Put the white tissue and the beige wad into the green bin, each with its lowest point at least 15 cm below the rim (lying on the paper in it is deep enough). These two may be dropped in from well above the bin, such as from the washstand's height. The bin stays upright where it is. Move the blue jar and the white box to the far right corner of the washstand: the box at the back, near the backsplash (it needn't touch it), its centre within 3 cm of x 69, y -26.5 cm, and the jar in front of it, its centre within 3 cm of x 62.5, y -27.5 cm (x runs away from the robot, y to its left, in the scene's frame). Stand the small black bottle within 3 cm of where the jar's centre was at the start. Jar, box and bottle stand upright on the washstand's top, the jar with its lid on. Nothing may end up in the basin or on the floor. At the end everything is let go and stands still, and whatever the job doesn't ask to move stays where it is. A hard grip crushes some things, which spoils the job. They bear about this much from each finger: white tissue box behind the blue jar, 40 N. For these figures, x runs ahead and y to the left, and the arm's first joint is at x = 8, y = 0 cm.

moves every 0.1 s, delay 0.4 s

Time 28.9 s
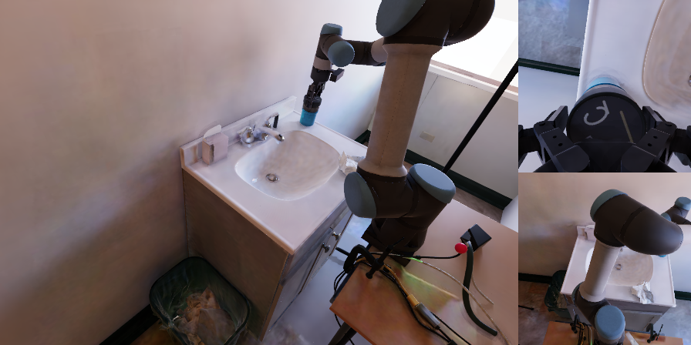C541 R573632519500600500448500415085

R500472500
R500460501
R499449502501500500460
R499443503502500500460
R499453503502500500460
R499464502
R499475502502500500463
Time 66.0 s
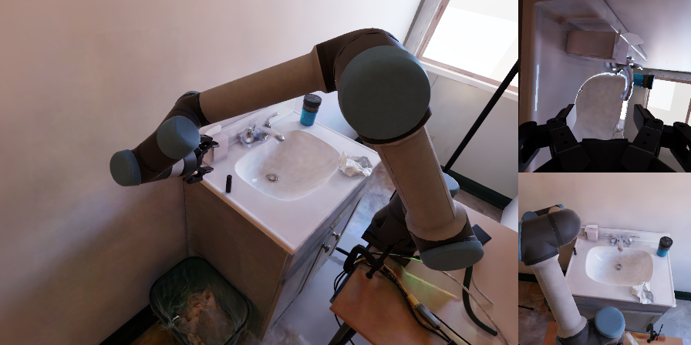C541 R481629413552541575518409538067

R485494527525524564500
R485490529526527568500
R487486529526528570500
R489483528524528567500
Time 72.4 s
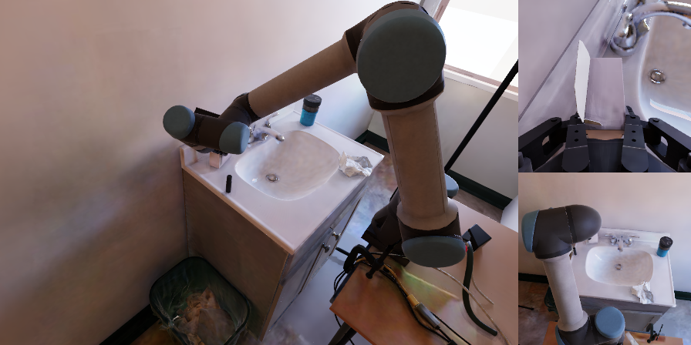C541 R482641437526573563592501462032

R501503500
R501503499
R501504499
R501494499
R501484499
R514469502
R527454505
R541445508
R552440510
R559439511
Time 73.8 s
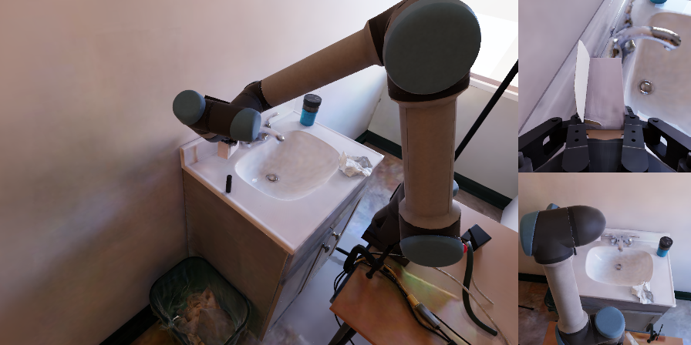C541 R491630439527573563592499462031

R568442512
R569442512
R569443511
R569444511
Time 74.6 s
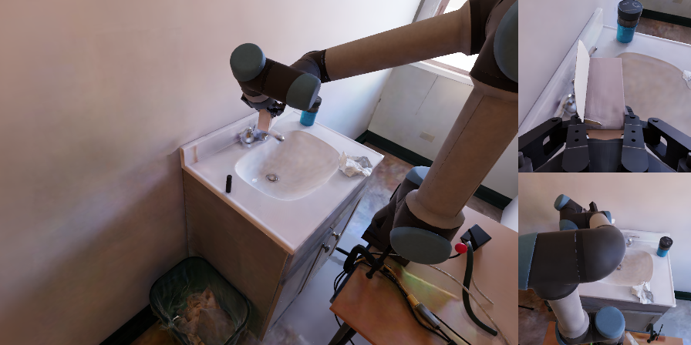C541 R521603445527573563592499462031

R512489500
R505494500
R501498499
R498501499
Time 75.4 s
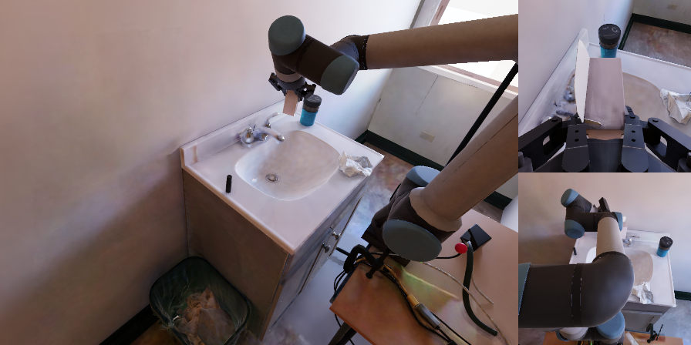C541 R538590448526573563592500462031

R497502500
R498501501
hold
hold
hold
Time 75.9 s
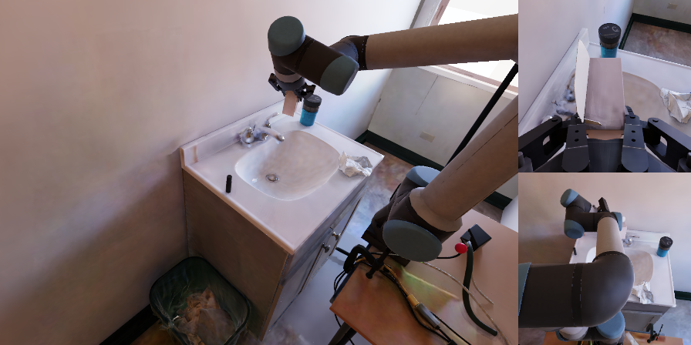C541 R537591447526573563592500462031

hold
hold
R500502504
R497507514
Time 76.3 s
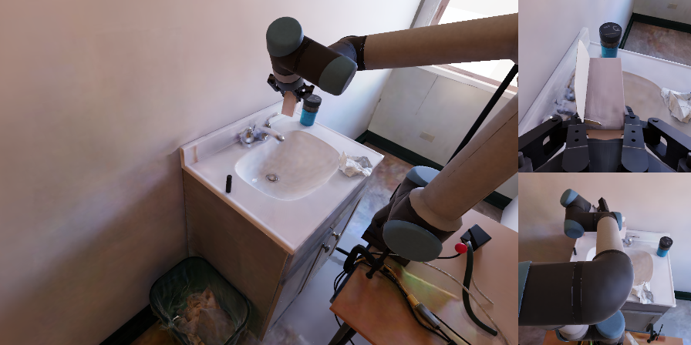C541 R536591447526573563592500462031

R494515531499500501490
R491525550
R491535571497500501490
R494544589
R500552605498499501490
R509558616499498500490
R511547591
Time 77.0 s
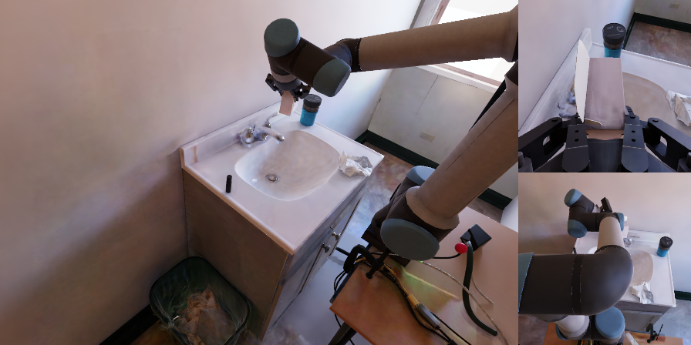C541 R535594454526573563592500462031

R520549594
R529551594501498499490
R537555597502497499490
R544556596503497499490
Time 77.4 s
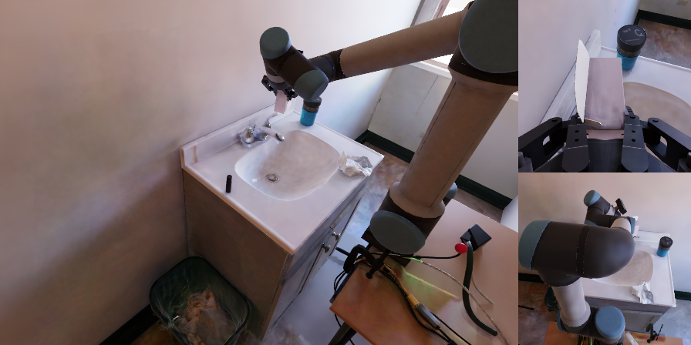C541 R534605477525575562593500462031

R547553586503497498490
R544545571503498498490
R536534552503498498490
R525523533
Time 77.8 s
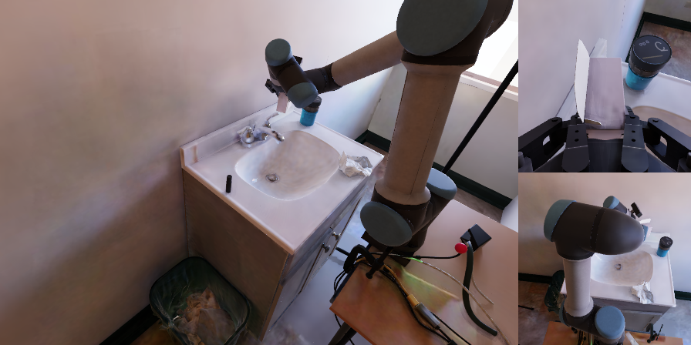C541 R540617500524574563593500464031

R515514519
R508507509
R504504504
R502502502
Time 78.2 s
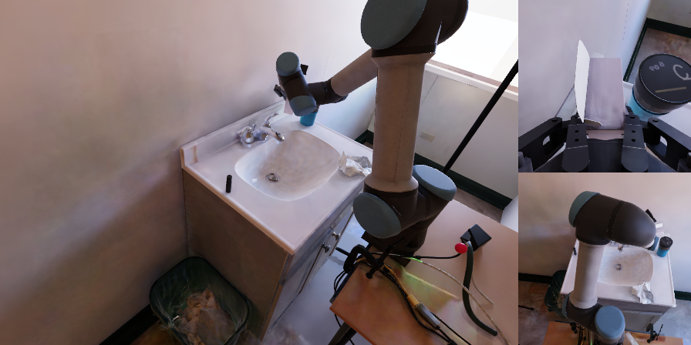C541 R550628518524572565594499466031

R501502501
hold
hold
hold
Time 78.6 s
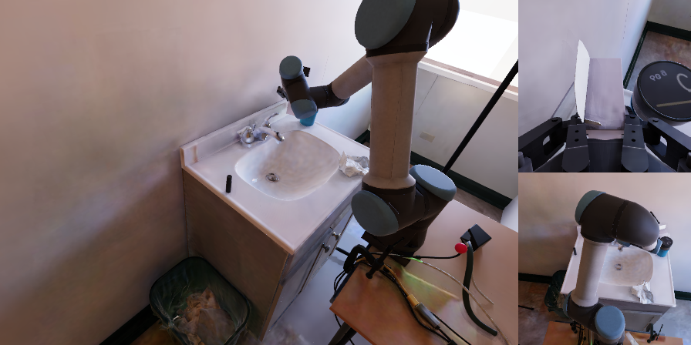C541 R553630521524571566594499467031

hold
hold
R499506499
R499512499500501500490
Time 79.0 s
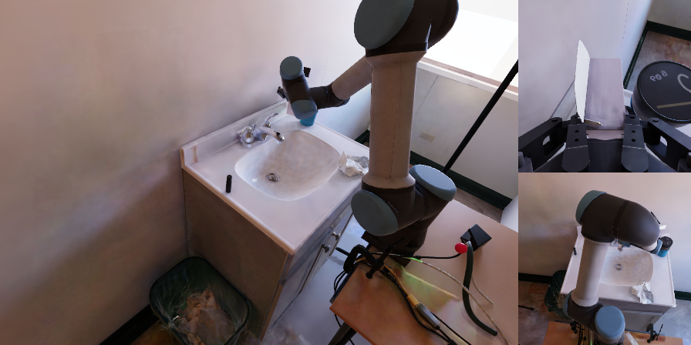C541 R553631522524571566594499467031

R499517499
R499515499
R499517499
R498519499
R498522499
R499518499
R499516499
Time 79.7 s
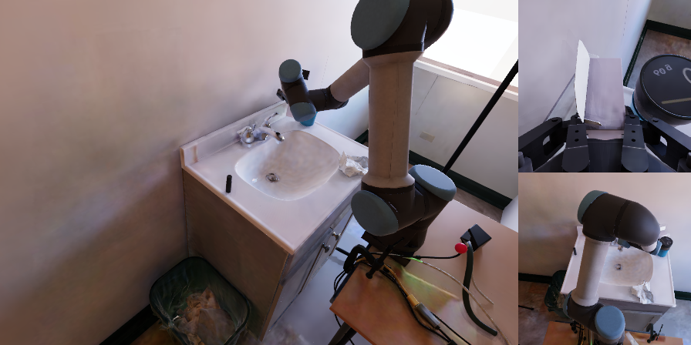C541 R553634522524571566594499466031

R499514499
R499512499
R500510498
R500508498
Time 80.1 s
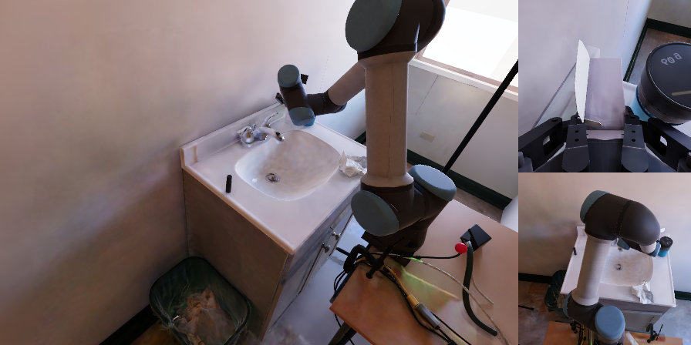C541 R552638522525571566594499466031

R500505498
R500504498500501500514
R500503498499501500511
R500503498499501500511
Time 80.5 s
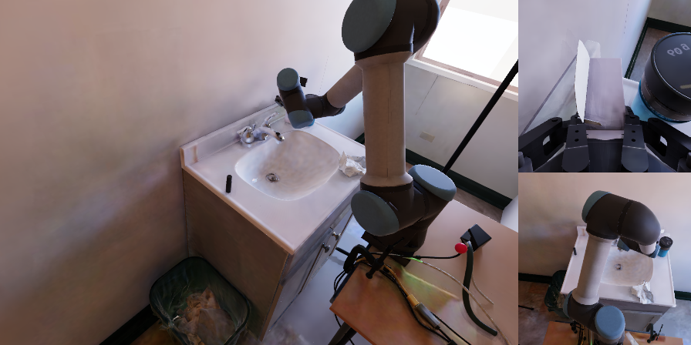C541 R552641522525571566594499466031

R500503498499500500511
R499502498499500500508
hold
hold
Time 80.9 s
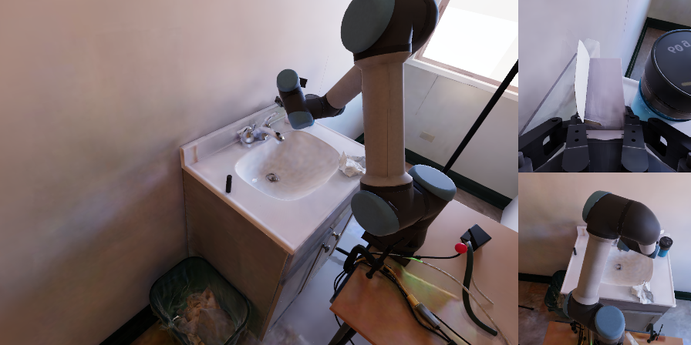C541 R552641522525571566594500465033

hold
R500500500
hold
hold
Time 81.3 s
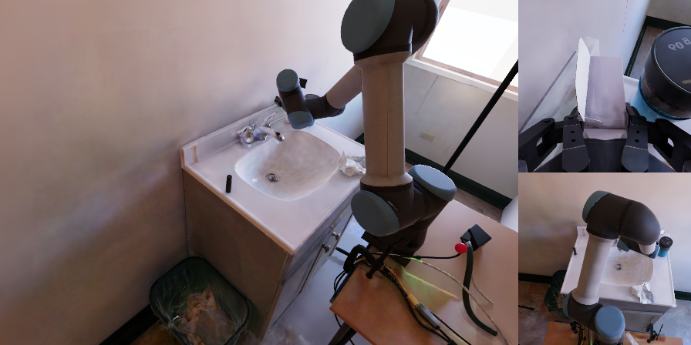C541 R552641522525571565594499465042

hold
R499495496
R497490491
R494480482
R490470475
R491456467
R492446462
R500437460501500500510
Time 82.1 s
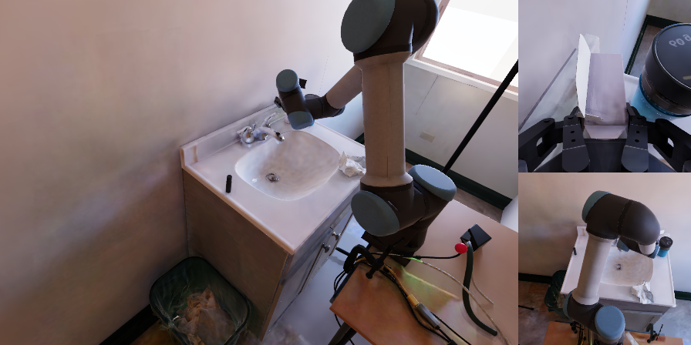C541 R552642521525572565594499465042

R507431461501500500510
R508445470501500500510
R507460480501500500510
R505475488
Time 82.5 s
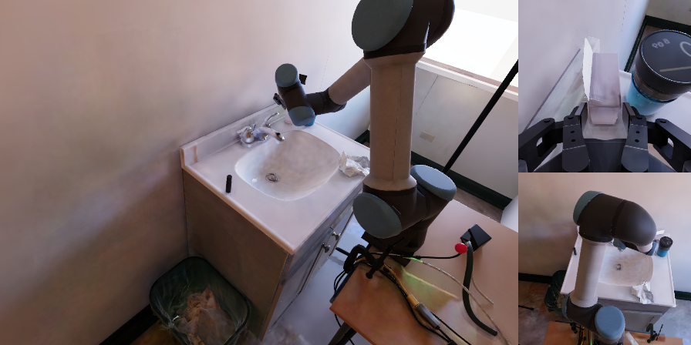C541 R550634514525572565594499465042

R503485494
R502490497
R501492498
R500494499
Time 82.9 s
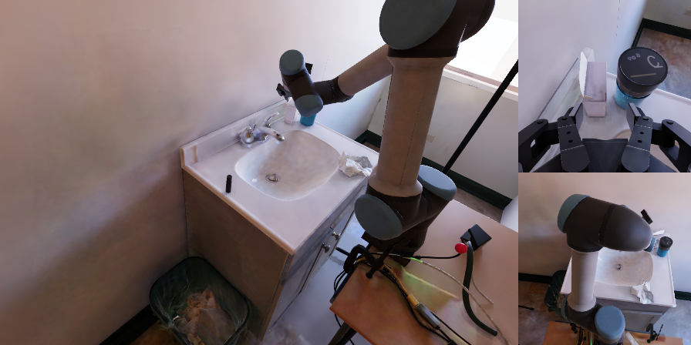C541 R551621506525572565594498465052

R500496499
R500498500
hold
hold
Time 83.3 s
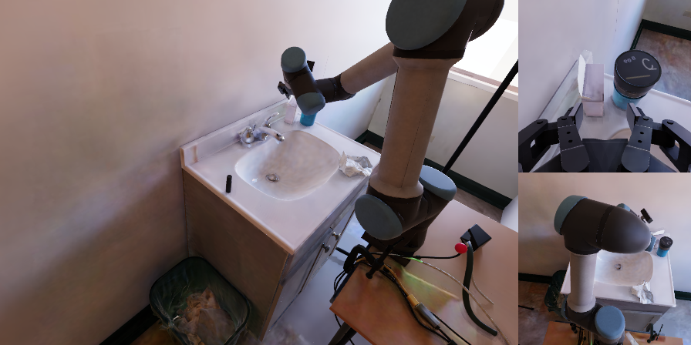C541 R552619505525572565594498465052

hold
hold
R506501500499502501500
R522501499497507504500
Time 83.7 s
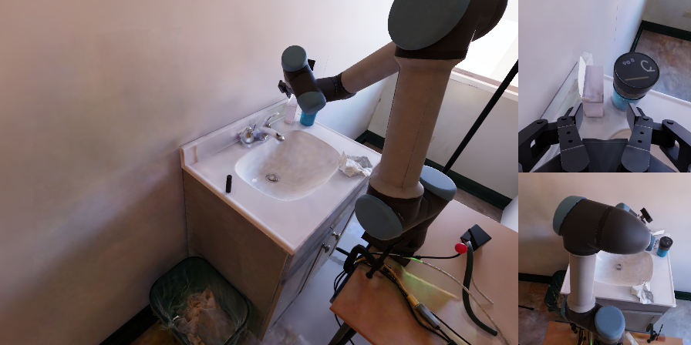C541 R552618505525571565594499465052

R547501496494514508500
R576502489490523513500
R602503477486533518500
R620506461484542523500
R597505464487535519500
R600508448486541522500
R598511432485547524500
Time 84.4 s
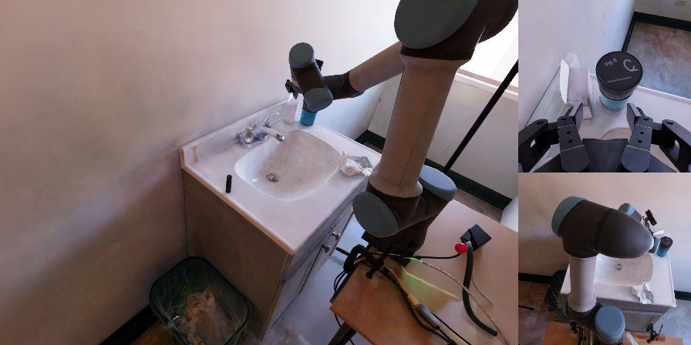C541 R561618504527576560590502456052

R597515414484555528500
R574513427487545523500
R563516419488549524500
R549517416488550524500
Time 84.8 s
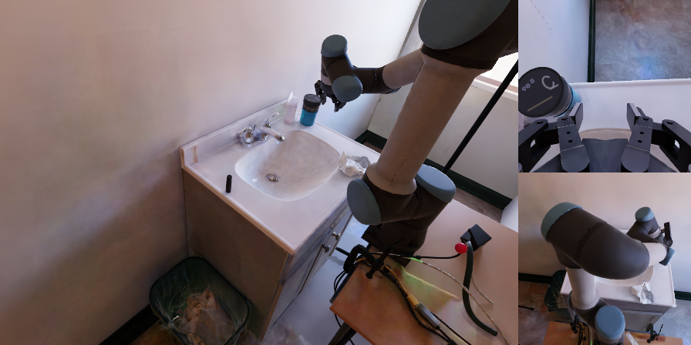C541 R587619496529587541570509430052

R538519413488552525500
R527519416489552525500
R516517428491546522500
R507514446493535517500
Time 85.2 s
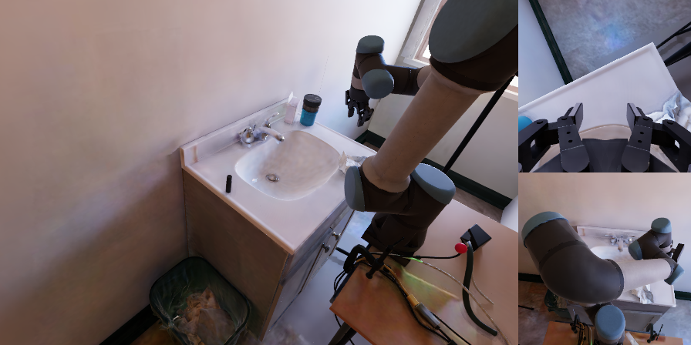C541 R607623477522596519534510407052

R503509465496523511500
R501506480497514506500
R500503490499507503500
R500502495499504501500
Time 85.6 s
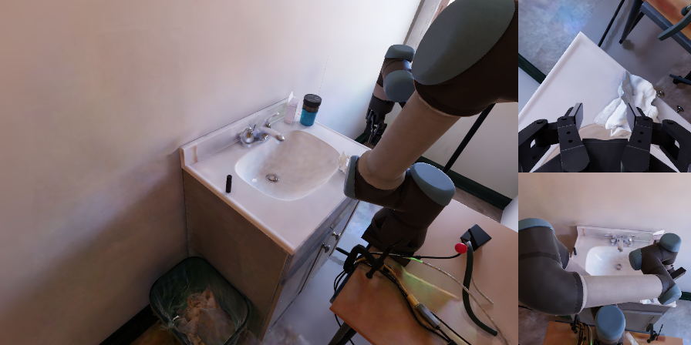C541 R615627458507600504492504400052

R500501498
hold
hold
hold
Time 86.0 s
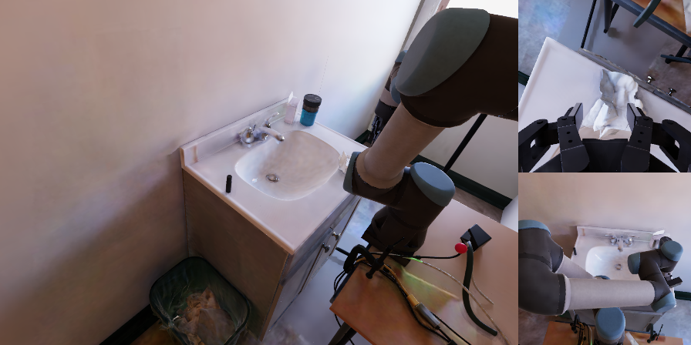C541 R616629451501600500477500403052

hold
R500506500
R500512500
R500518500500499500500
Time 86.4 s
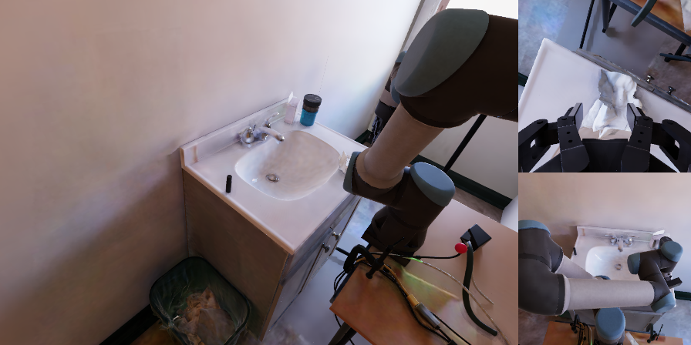C541 R616629451500600500476500403052

R500520500
R500523500
R500524500
R500525500
R500524500
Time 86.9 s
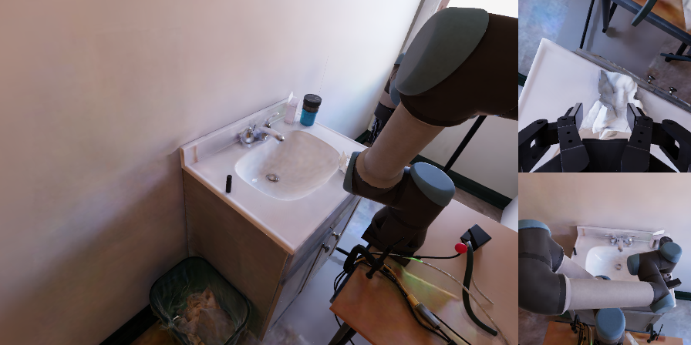C541 R616631451501600500476500403052

R500524500
R500525500
R500526500
R500524500
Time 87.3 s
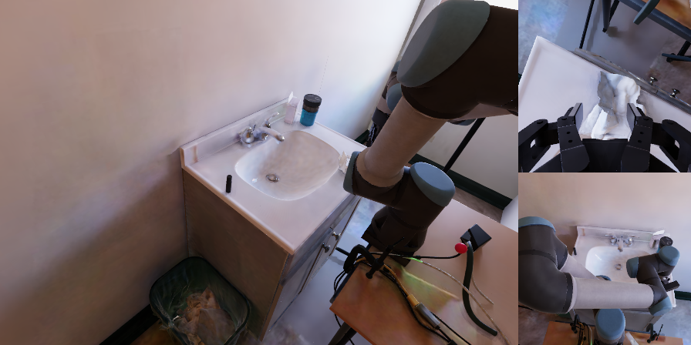C541 R616636451501600500476501403052

R500522500
R500519500
R500515500
R500512500
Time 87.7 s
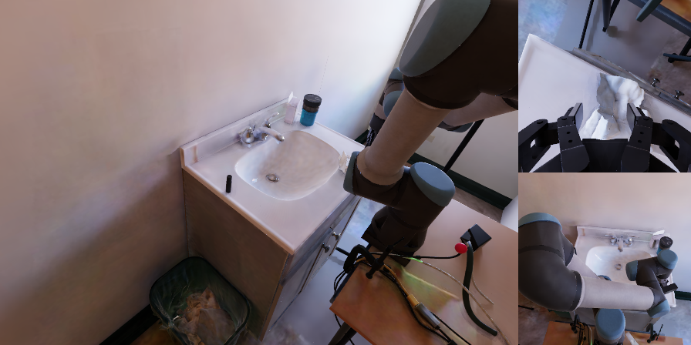C541 R616641451501600500476501403052

R500509500
R500507500
R500505500500499501460
R500503500500499501460
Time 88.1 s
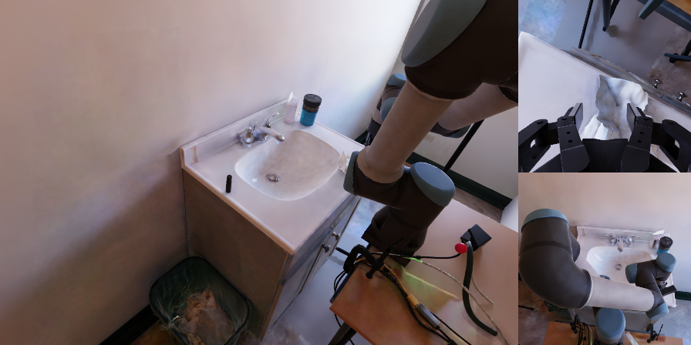C541 R616645451501600500476501403052

R499503500500499501460
R499502500
R499502500499499500463
R500501499499500500477
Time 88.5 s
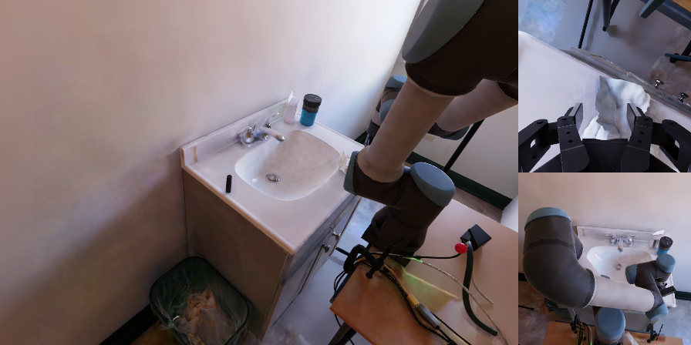C541 R616647451501600500476501403052

R500500499499500500488
R500498499499500500488
R500498499499500500488
R500497500
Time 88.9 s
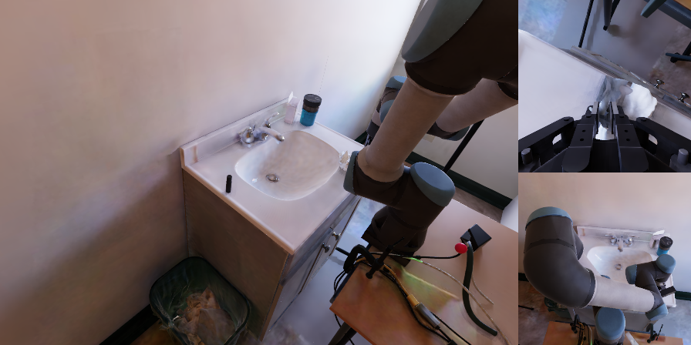C541 R616647451500600501477501403012

R500497500
R501497501
R501497501
R501487502
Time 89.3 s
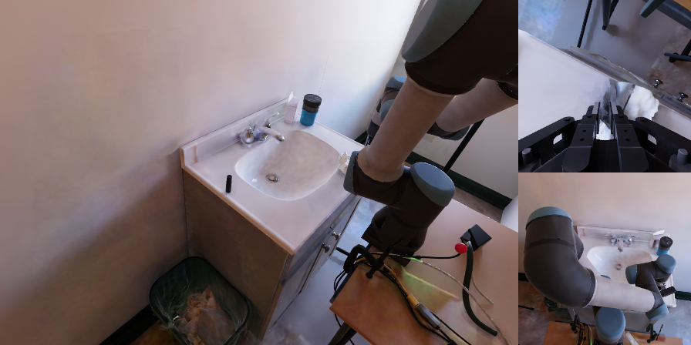C541 R616647451500600500477500403011

R501478502
R490464495
R479453487
R466446479
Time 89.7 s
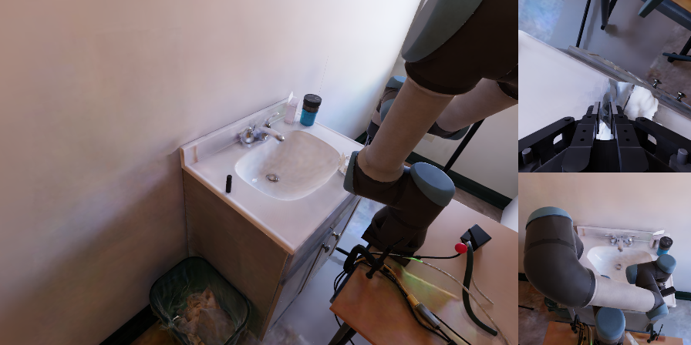C541 R616647451499600499477499403011

R458443473
R452443468
R449444466
R447444464
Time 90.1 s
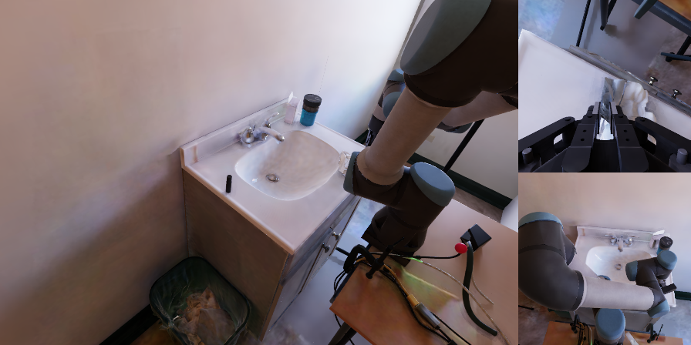C541 R614640450500600499477499403011

R447445464
R446445463
R446446463
R445446463
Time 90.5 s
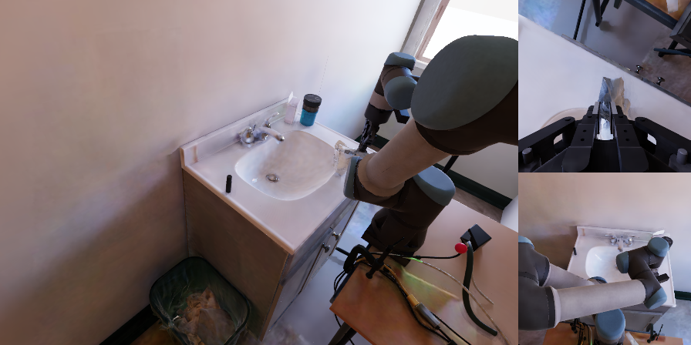C541 R603627443500600499477499403011

R445447463
R458459471
R472471480
R484483488
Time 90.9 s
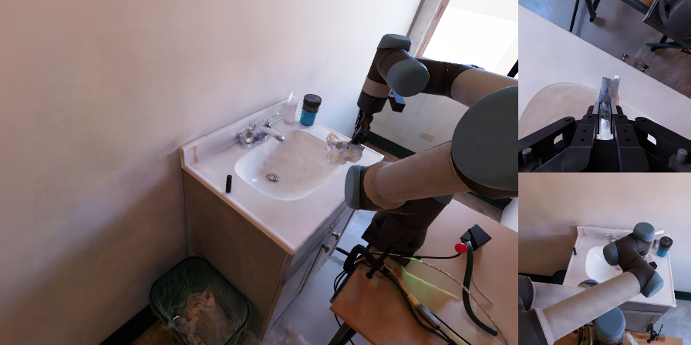C541 R590615434500600499477499403011

R492491494
R496495497
R498497499
R499498499
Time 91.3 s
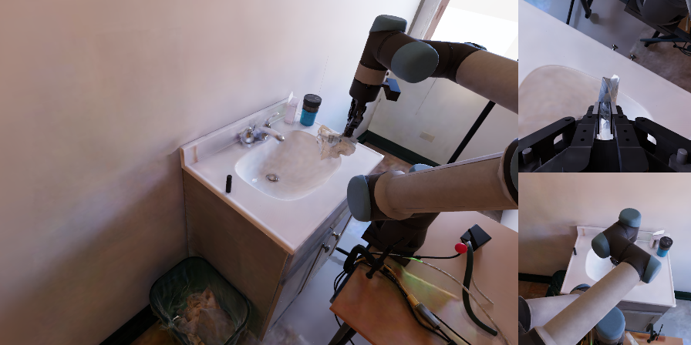C541 R580605427500600499477499403011

hold
hold
R498499501
R491496502500497500490
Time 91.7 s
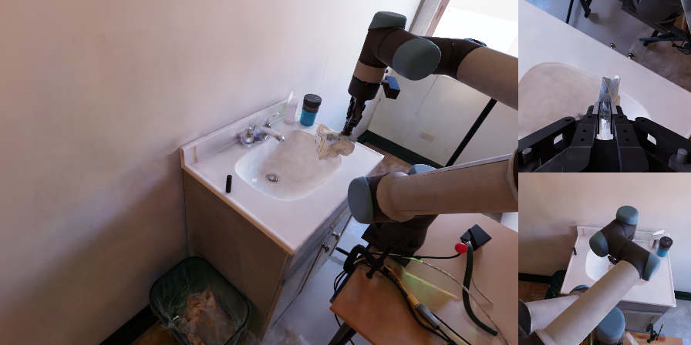C541 R578603426500600499477499403011

R479492504500493500490
R464487505500489500490
R447484505500484500490
R429482503500480500490
